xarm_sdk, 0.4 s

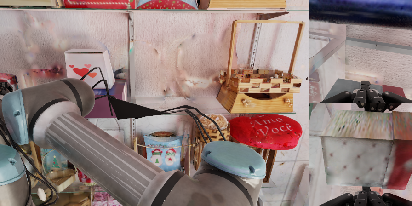R 614 519 88, 97 22 -8, 6 9 99, 0. L 620 660 89, 90 -40 -14, 19 7 98, 1. Camera -338 -59 421, 92 -5 -38, -5 -100 1
right.set_servo_cartesian([614.2, 519.4, 87.8, 94.4, 4.2, 103.1])
right.set_gripper_position(1)
left.set_servo_cartesian([620.4, 659.6, 89.1, 98.4, 8.2, 67.2])
left.set_gripper_position(6)

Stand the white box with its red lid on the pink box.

right.set_servo_cartesian([576.5, 479.2, 154.2, 94.3, 4.0, 103.5])
right.set_gripper_position(4)
left.set_servo_cartesian([583.9, 617.4, 151.1, 97.7, 8.3, 67.4])
left.set_gripper_position(0)
